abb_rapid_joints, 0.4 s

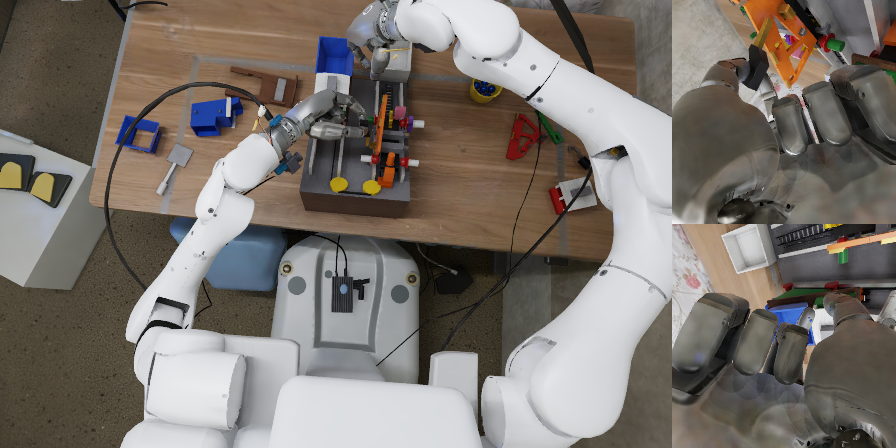R joints 38 -37 -87 -98 -7 -9 59, 569 14 304, -5 -26 -96, -88 -45 17, 14, tips -57 -149 233, -55 -170 234, -29 -143 139, -8 -144 134, 11 -149 126. L joints 57 33 10 -140 2 45 -29, 468 13 266, -11 -85 -52, 93 9 -35, 9, tips -59 157 217, -59 175 218, -33 153 124, -12 156 120, 8 161 112. Camera 107 43 1037, 20 2 -98, 8 -100 0
T_ROB_R: MoveAbsJ [38.2,-36.5,-86.8,-98.3,-7.2,-9.0,58.6], vmax, fine, tool0;
T_ROB_R: g_MoveTo 14.1;
T_ROB_R: Set_thumb [-57.4,-148.6,233.5];
T_ROB_R: Set_index [-54.8,-169.9,233.6];
T_ROB_R: Set_middle [-29.1,-142.9,139.1];
T_ROB_R: Set_ring [-8.3,-143.5,134.2];
T_ROB_R: Set_little [11.3,-148.8,126.0];
T_ROB_L: MoveAbsJ [56.9,33.2,10.1,-139.5,2.2,44.7,-29.0], vmax, fine, tool0;
T_ROB_L: g_MoveTo 8.5;
T_ROB_L: Set_thumb [-59.1,157.1,216.8];
T_ROB_L: Set_index [-58.9,174.9,218.3];
T_ROB_L: Set_middle [-32.9,153.4,123.6];
T_ROB_L: Set_ring [-11.7,155.8,120.0];
T_ROB_L: Set_little [8.2,161.3,112.3];

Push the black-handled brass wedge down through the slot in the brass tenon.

T_ROB_R: MoveAbsJ [41.1,-35.8,-90.6,-100.7,-9.7,-10.3,57.4], vmax, fine, tool0;
T_ROB_R: g_MoveTo 16.0;
T_ROB_R: Set_thumb [-57.0,-149.4,233.1];
T_ROB_R: Set_index [-54.8,-169.8,233.5];
T_ROB_R: Set_little [11.3,-148.9,126.0];
T_ROB_L: MoveAbsJ [54.0,32.6,13.1,-136.4,1.1,45.9,-27.4], vmax, fine, tool0;
T_ROB_L: g_MoveTo 0.0;
T_ROB_L: Set_thumb [-59.0,157.0,216.9];
T_ROB_L: Set_index [-58.8,174.8,218.2];
T_ROB_L: Set_ring [-11.7,156.0,119.8];
